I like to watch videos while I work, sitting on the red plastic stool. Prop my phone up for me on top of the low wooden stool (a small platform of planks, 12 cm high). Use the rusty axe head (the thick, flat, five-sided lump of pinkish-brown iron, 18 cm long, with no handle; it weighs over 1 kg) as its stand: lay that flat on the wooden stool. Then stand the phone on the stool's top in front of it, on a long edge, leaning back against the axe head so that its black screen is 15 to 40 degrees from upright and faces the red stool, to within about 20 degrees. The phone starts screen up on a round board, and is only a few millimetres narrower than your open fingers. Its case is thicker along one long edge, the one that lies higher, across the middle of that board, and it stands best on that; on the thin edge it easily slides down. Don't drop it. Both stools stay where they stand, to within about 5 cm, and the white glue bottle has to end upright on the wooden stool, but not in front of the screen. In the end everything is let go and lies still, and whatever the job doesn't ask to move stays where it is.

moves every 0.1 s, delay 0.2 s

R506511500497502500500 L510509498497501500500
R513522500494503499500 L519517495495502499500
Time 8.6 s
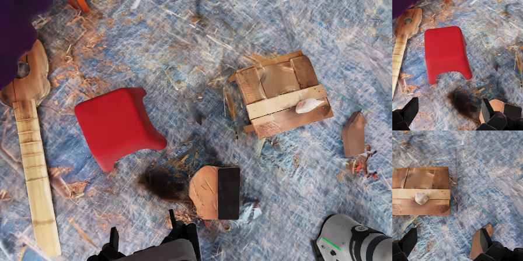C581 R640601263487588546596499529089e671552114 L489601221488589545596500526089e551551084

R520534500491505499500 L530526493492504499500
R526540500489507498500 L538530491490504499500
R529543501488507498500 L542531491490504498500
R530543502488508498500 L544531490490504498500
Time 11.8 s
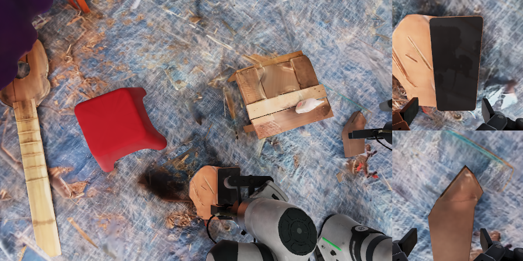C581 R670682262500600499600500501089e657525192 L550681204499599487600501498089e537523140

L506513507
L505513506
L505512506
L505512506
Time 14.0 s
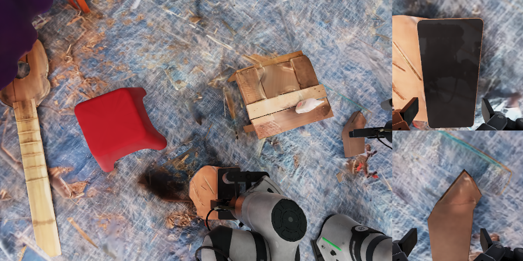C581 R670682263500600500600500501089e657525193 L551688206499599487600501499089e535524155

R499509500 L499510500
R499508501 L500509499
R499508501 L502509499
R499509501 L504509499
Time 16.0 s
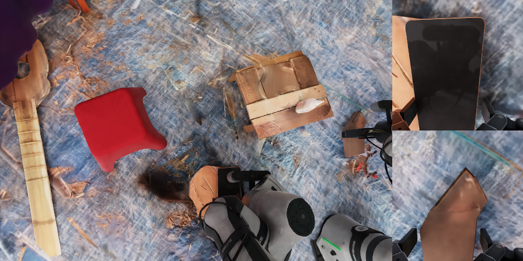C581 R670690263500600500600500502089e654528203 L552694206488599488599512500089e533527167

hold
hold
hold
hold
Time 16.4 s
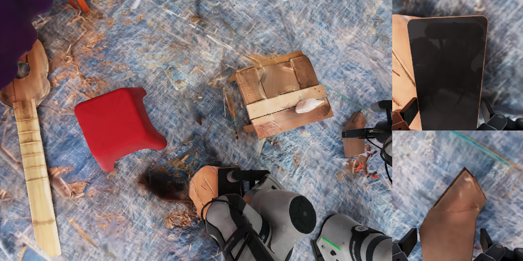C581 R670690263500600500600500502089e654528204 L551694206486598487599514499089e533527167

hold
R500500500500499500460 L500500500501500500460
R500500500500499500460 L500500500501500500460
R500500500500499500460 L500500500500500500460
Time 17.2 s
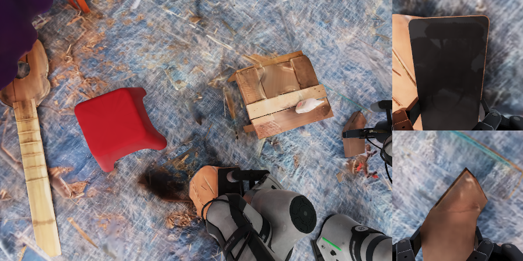C581 R670690263500600500600500502072e654528203 L551694206486598487599514500081e533527167

hold
hold
hold
hold
R498486500 L502486501500500499490
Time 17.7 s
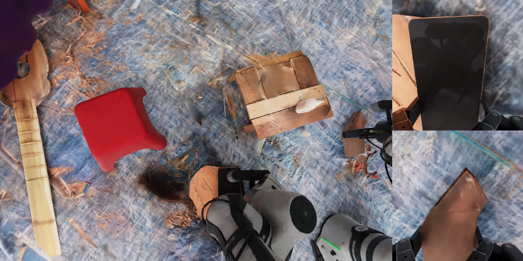C581 R670690263500600500600500502072e654528203 L551694206486598487599514499081e533527167

R497471500 L504472503
R488449503500499500490 L505449506501499495490
R478428506500499501490 L504429510503499493490
R478433508 L500438509505500494490
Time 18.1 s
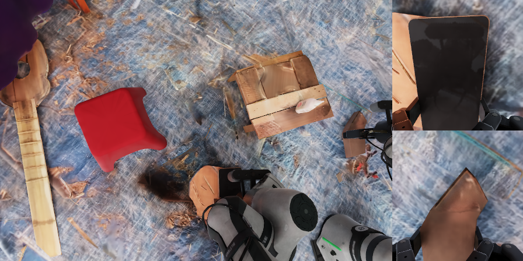C581 R670689262502600498600498504072e655527199 L553691206488598484599512501081e534526160

R474424509503500502490 L499431509506500493490
R471420507503500502490 L498428506505499490490
R468414506502499501490 L498423509504498486490
R475429505 L499441508504498488490
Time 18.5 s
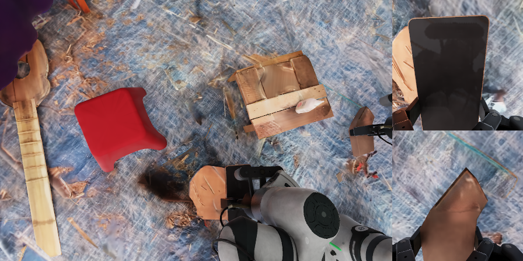C581 R664673264500600497600500506072e657524184 L554672209495599486600505502081e535524138

R476426506503499500490 L502438512505498485490
R474425505 L505444519504497481490
R468419507501499499490 L506444529504496476490
R475433507 L505459525503497481490
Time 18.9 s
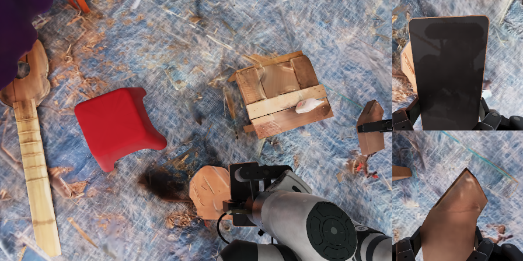C581 R655657266498600498600502509072e659523169 L554655213508599489600493505081e532525122

R473440507 L504471526503497482490
R473447506501500500490 L505481527502497483490
R469448506 L505485531502497482490
R474454506 L504489527501498485490
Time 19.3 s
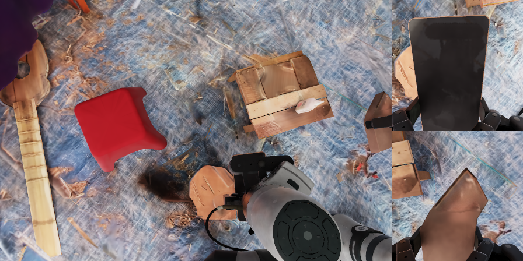C581 R646642268499600498599501512072e660524162 L554644221527596494596473508081e529526119

R470455507501501500490 L504493530501498485490
R466456507 L504495533501497484490
R461455508501501500490 L504496538501497482490
R468460507 L503497533501497485490
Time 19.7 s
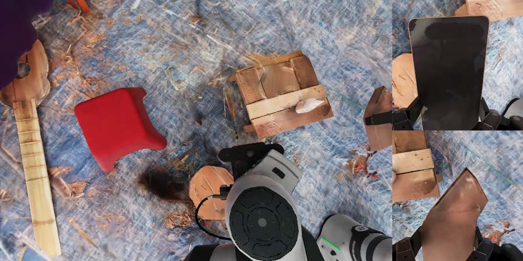C581 R637635270499600498599501514072e660524161 L554643228540591496591460511081e527524126

R465463508500501500490 L503499535501498485490
R463467510500501500490 L504499537502497484490
R458468511 L504498541502497482490
R465471511 L502498535502498485490
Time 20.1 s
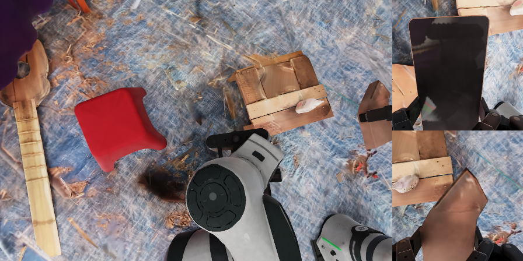C581 R628630271499600498599502516072e659524162 L554643235551586498586450513081e525523134

R462474511499501499490 L501499536502498485490
R461476512 L501498539503497484490
R456477513499501500490 L501498542503496482490
R463478511 L500498536503497486490
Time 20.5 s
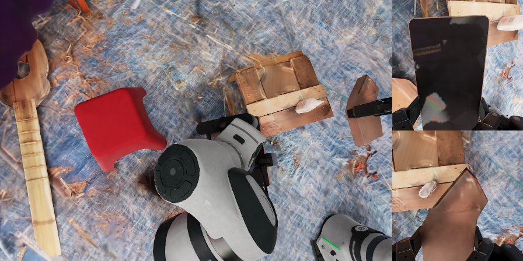C581 R617627273499600498598502518072e657523166 L554643243562578501577438514081e524523145

R461479511 L499499537503497486490
R460479512500501499490 L499498539503497484490
R455479513 L499497543503496482490
R463479511 L496498537503496485490
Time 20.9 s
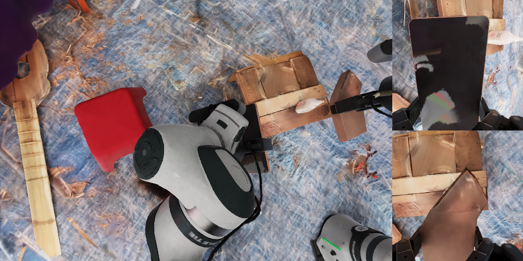C581 R605627275498600497598502520072e653523172 L555644251572569503568428515081e524524155

R461481512500502500490 L495499534503497488490
R460482512 L495498530503497489490
R455483514500502500490 L496496529504497489490
R463483512 L496495524504497490490
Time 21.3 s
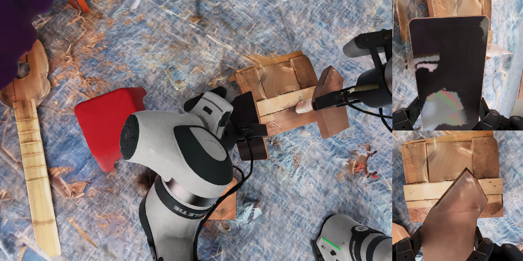C581 R593628277499600497598502522072e649523179 L555644259579561505559421516081e523527165

R465493512 L495495519503497493490
R468503512500502500490 L495495514503497495490
R468512513 L495493511503498496490
R475506513 L496492510503498496490
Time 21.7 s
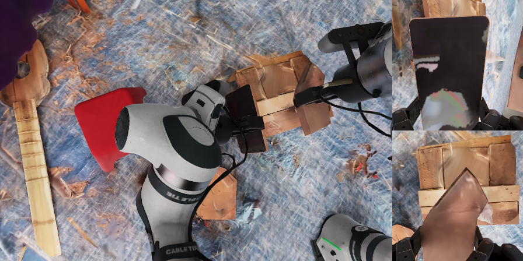C581 R582632279499600495597502523072e644524186 L554645263582557506555418516081e523528170

R483512512502502500490 L496492509503498496490
R491516510502503501490 L496495507502498497490
R496522509503503501490 L497498504
R498515507503503500490 L499500502
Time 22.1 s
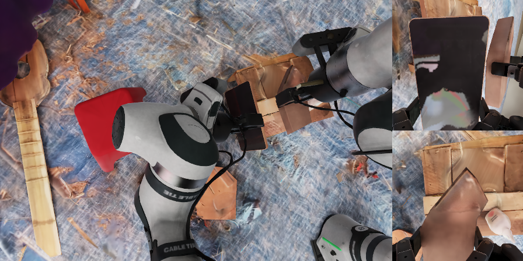C581 R577641281499600494597502524072e640526193 L553643265584554509552416515081e522529171

R501517505503503500490
R502515504503503500490 L502500500
R503509504503503500490 L502500500
R503507504503502500490
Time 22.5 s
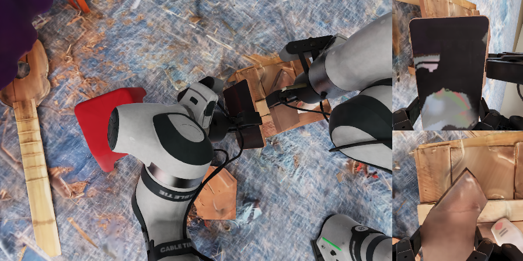C581 R577651281499600494597503523072e637527197 L553643265584553510552416515081e522529171

R503503505503502500490
R503500505504502500490
R504498505504502500490
R505495505503502500490
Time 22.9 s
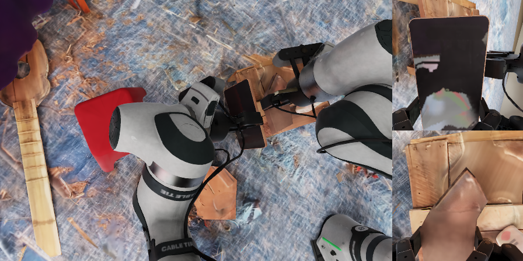C581 R577659281499600494597503523072e636529200 L553643265584553509552416515081e522529171

R505494504503502500490
R506495504503502500490
R506498504503502500490
R507500504503502500490
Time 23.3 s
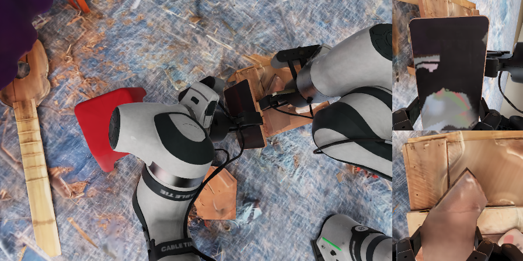C581 R577659281498600494597503523072e635529201 L553643265584553509552416515081e522529171

R507503504503502500490
R507503504503502500490
R507503504503502500490
R508503504503502500490
R507503504503502500490
R508503504503502500490
R508503503503502500490
R508503503503502499490
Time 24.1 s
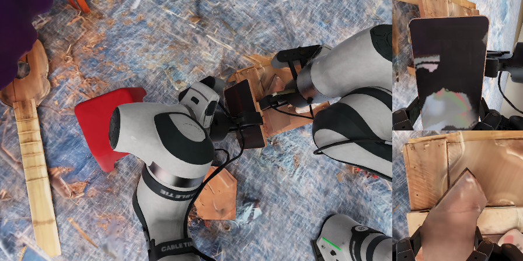C581 R577659281498600495597503523072e636529201 L553643265584553509552416515081e522529171

R508503503502502499490
R508503503502502499490
R508503503502502499490
R508503503502502499514
R508503503502502499513
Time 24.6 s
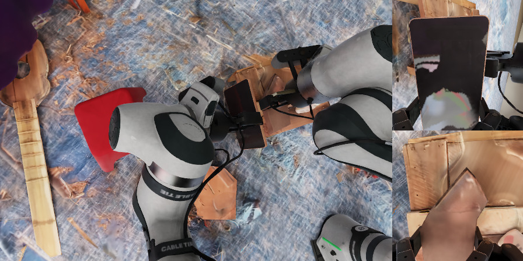C581 R577659281498600495597503523072e636529201 L553643265584553509552416515081e522529171

R508503503502502499513
R508503502502502499506
R507502500
R504501498
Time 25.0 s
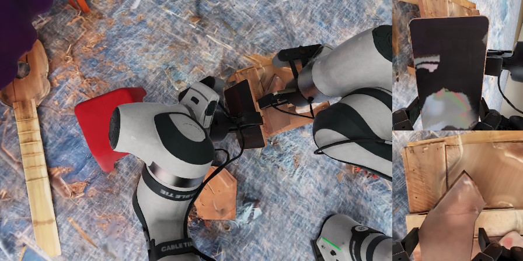C581 R578660283497600496598503522085e636529201 L553643265584553509552416516081e522529171

R503500498
R503499498
R503499498
R503499498
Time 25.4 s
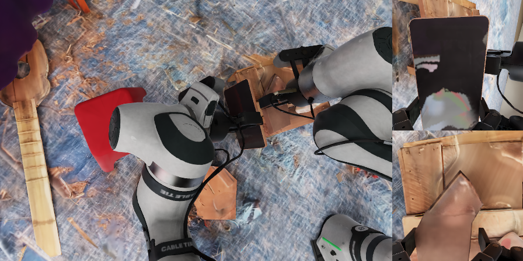C581 R578660283498600497598503521085e636529201 L553643265584553509552416516081e522529171

R503499498
R503486498
R503473498
R496460498498499504494
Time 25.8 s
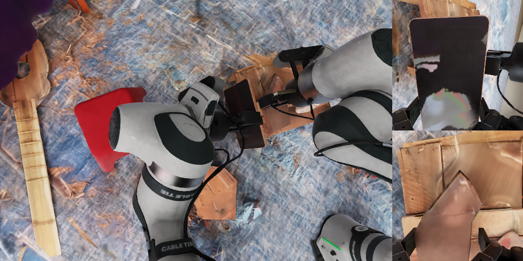C581 R578660283498600498598502521085e636529200 L553643265584553509552416516081e522529171

R490449498497499508494
R486450499496498510500
R477451499495497515491
R468455499494496520491
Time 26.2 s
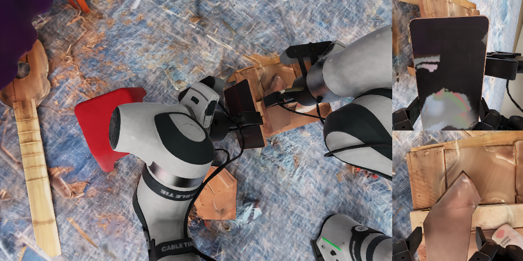C581 R577648283493600498598507520077e639527195 L553643265584553509552416516081e522529171

R470467499494496517494
R468467500494495518492
R464465501493495520491
R468469501494495518494
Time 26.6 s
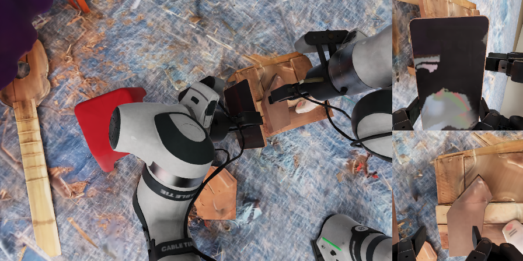C581 R571639282477597494595524521064e642525192 L553643265584553509552416516081e522529171

R465467501494495519490
R460465500494495520490
R465471499495495517494
R464483497496495512493
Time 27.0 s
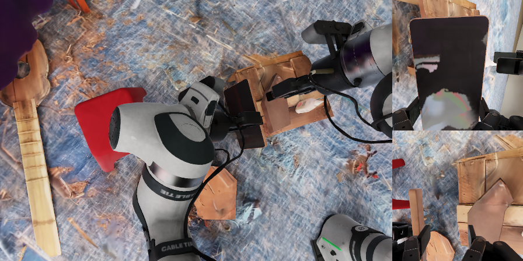C581 R563632282462592489589539521050e642525191 L553643265584553509552416516081e522529171

R461495495497496509493
R462505494498496506493
R462513495498496505500
R466517499499497505500
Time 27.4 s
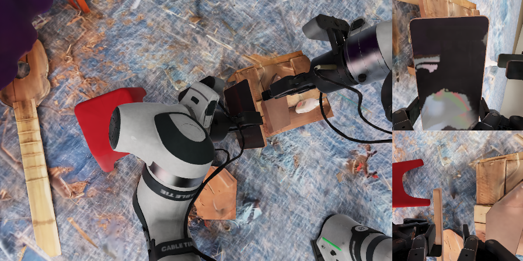C581 R557631279458590487587544522042e641526192 L553643265584553509552416516081e522529171

R468519502499498505500
R474513504500498505500
R478506505500498505500
R481500505500498505500
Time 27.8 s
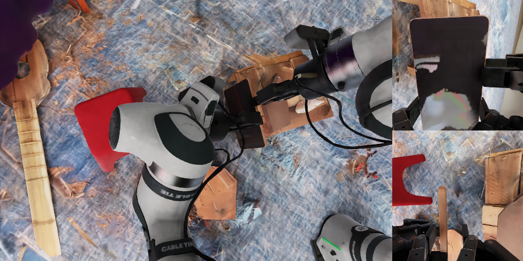C581 R553636278458589485587545522042e639526194 L553643265584553509552416515081e522529171

R482496505500499505500
R482495505501499505460
R482495505501498505460
R485496504500498504462
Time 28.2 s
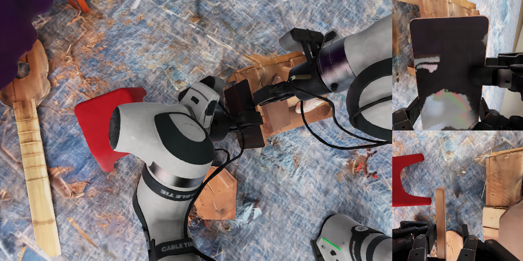C581 R552637278456589486586546522033e638527196 L553643265584553509552416516081e522529171

R489498504500499502473
R495500504500500501483
R499501503499500500493
R500500502499500500494 L501499499
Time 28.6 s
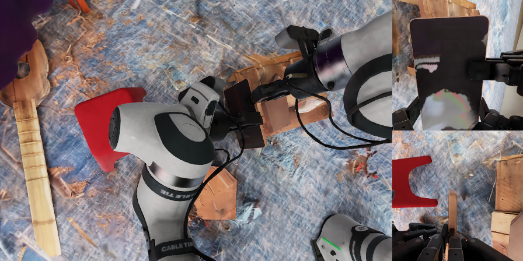C581 R549636279454588485584548524006e637527196 L553643265584554510552416516081e522529171

R500500501500500500494 L502499498
R501500501500500500494 L502499498
L503499498
L503499498
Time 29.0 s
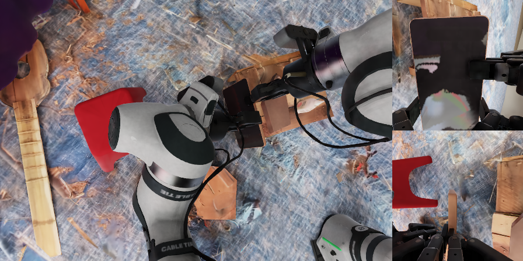C581 R548636279454588485584548524006e637527197 L553644266583554510552416516081e522529171

L502499498
L502499498
L502499498500501499514
L502499498500501499509
L502499498500501499509
hold
R499498498 L498502500
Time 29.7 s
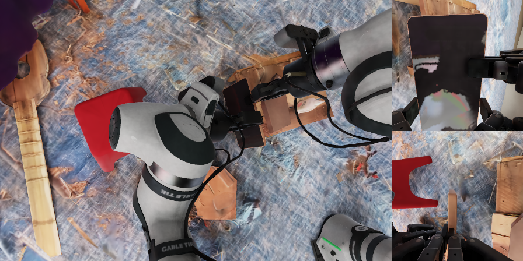C581 R549636279454588485584548523006e637527197 L554643265584553509552416515089e522529171

R499498497 L497502500
R499498496 L497502501
R499498496 L497502501
R499498496 L497502501
R499498497 L497502501
R500498497 L497502501
R500498498 L489496500
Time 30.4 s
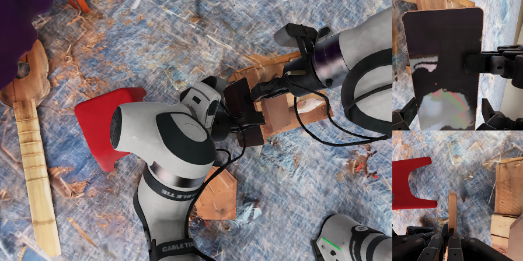C581 R548637279454588485584548524006e637528198 L554643265584553509552416516089e522529171

R501498498 L482491499
R511500501 L471482498
R520502503 L463475497
R525503504 L466474498
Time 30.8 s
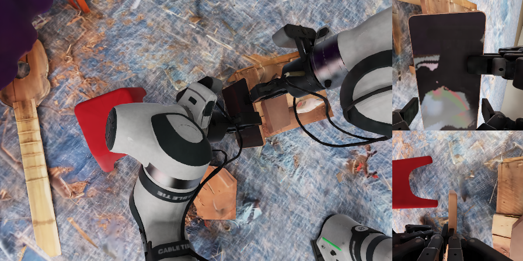C581 R548636279454588485584548524006e637528197 L550642264584554509552416516089e521528170

R533507504 L468475499
R535508503 L474478500
R535508501 L478481501
R531507499 L482484502
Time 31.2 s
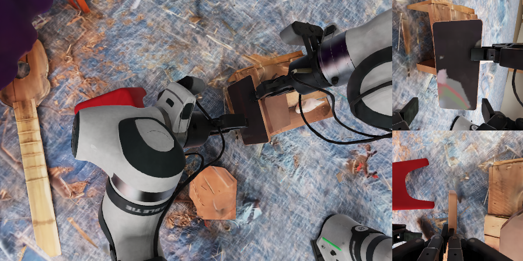C581 R555638282454588486585548524006e638527197 L539635262584553510552416514089e519527166

R526505497499498501494 L485486502
R519506496 L488488502
R515506495 L490490503
R512507495 L491491503
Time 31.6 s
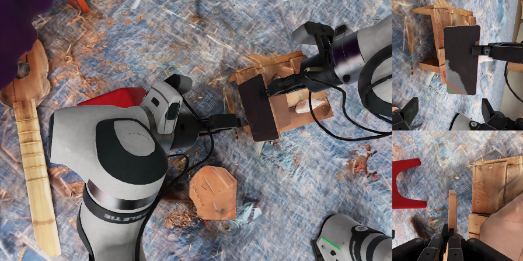C581 R561640284454588486584548524006e639527197 L534632262584553510552416514089e518527165

R512508495 L491491503
R512509497 L491491502
R512510498 L491491502
R510508499 L493492502
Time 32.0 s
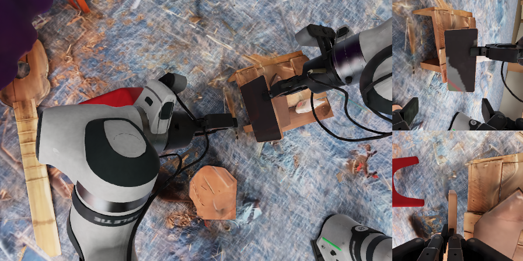C581 R563641283454588485584548525006e640527197 L532630262584553510552416514089e518527165

R508506499 L495493503
R506505499 L497495503
R505504499 L499495503
R505504500 L499496503
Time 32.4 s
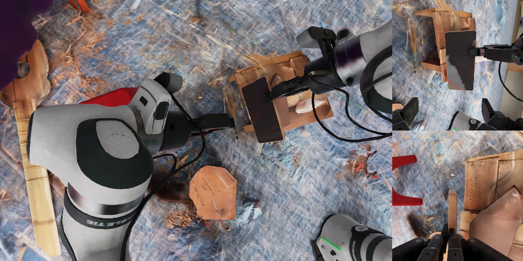C581 R564642283454588485584548525006e640527198 L531630262584553510552416514089e517527165

R505504500 L499496503
R505504500 L499497503
R503503500 L499498502
hold
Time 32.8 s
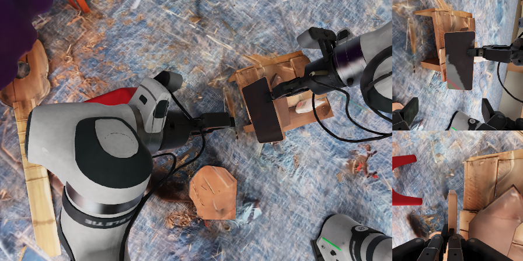C581 R565643283454587485584549525006e640527198 L531628262584553510552416515089e517527165

hold
L500502501
L500502501
L500502501
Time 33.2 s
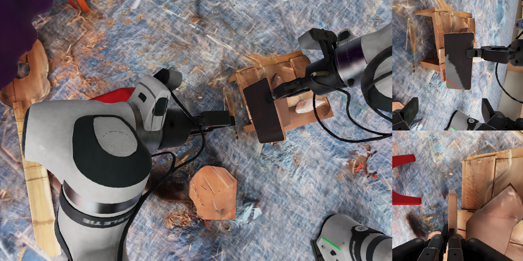C581 R566643283454587485584549525006e640527198 L530628262584553509552416516089e517527165

L500502501
hold
hold
hold
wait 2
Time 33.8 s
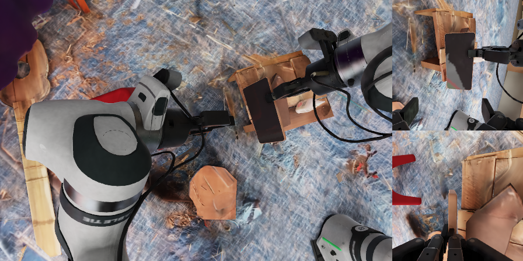C581 R566643283454587485584549525006e640527198 L530628262584553509552416516089e517527165

hold
R502500501
R505501502500501499494
R507501502
R510501502501502499494
R512502502
R513502502
R512503501
R510504500
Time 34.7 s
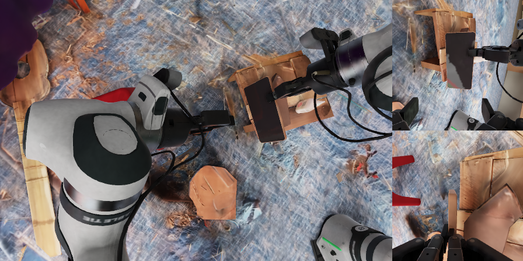C581 R567644283454587485584548524006e640527198 L530628262584553509552416516089e517527165

R507505500
R505506499
R503506499
R502507500
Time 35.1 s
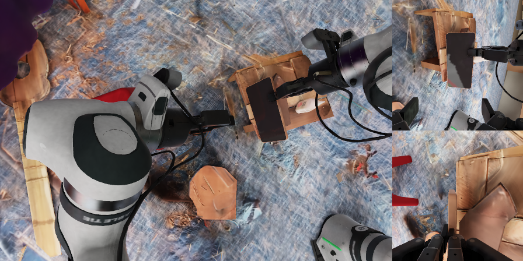C581 R568645283454588485584548524006e641527198 L530628262584553509552416516089e517527165

R502508500
R502509500
R501510500
R501509500
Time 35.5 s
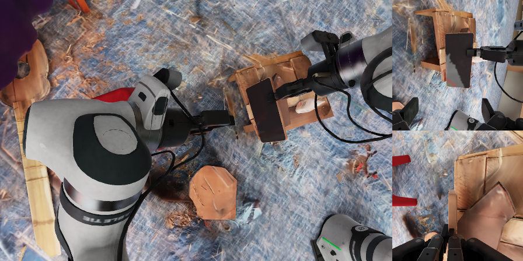C581 R569647283454588485584548523006e640527198 L530628262584553509552416516089e517527165

R501510500
R500500500500500500494
hold
hold
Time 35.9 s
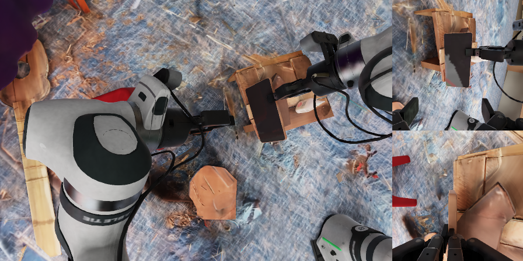C581 R569647283454587486584548523006e640527199 L530628262584553509552416515089e517527165

hold
R500500500500500500518
R500500500500500500518
R500500500500500500516
R500500500500500500506
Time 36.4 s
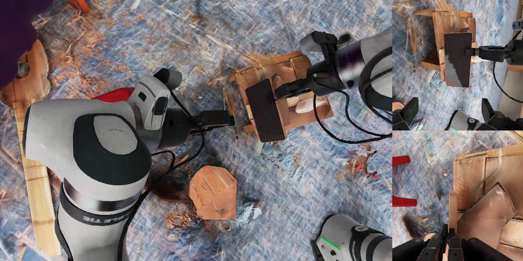C581 R569647283454587486584548523017e640527199 L530628262584553509552416515089e517527165

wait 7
R506488502
R513477504
R518460505500500500511
R523448503499500499511
